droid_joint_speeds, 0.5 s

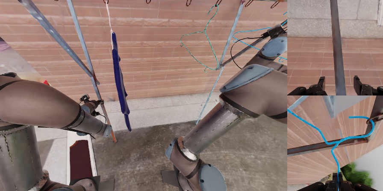R joints 36 -63 74 -191 -97 -237, 578 -923 1198, 48 -88 0, -47 -26 84, 4. L joints 72 -55 134 -218 -75 -13, 612 320 654, 77 2 -63, -4 100 -1, 57. Camera 67 6 1356, 63 -12 -77, -12 -99 5

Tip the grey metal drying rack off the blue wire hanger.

[0.00, 0.00, 0.00, -0.01, 0.00, -0.01, 1.00, 0.00, 0.00, 0.00, 0.00, 0.00, 0.00, 0.34]
